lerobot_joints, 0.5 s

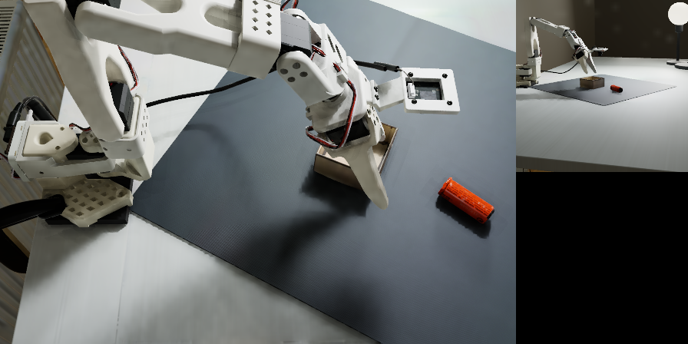R joints 1 -3 26 35 -88, 262 -9 66, 56 1 -83, 1 100 2, 68. Camera 151 -281 476, 0 52 -85, 100 -1 0
{"j1.pos": 0.7, "j2.pos": -3.2, "j3.pos": 25.8, "j4.pos": 35.3, "j5.pos": -87.8, "grip.pos": 60}

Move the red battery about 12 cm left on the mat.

{"j1.pos": 1.5, "j2.pos": 39.3, "j3.pos": -26.2, "j4.pos": 41.0, "j5.pos": -90.9, "grip.pos": 60}
